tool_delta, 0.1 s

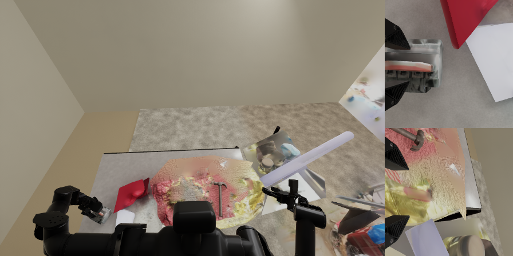R 500 1095 477, -35 64 68, 93 33 17, 70. L -658 1183 362, 1 100 1, -36 1 -93, 49. Camera 1268, -1 72 70, 100 1 0

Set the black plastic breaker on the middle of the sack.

R500500500500500500499 L501501508500500500501
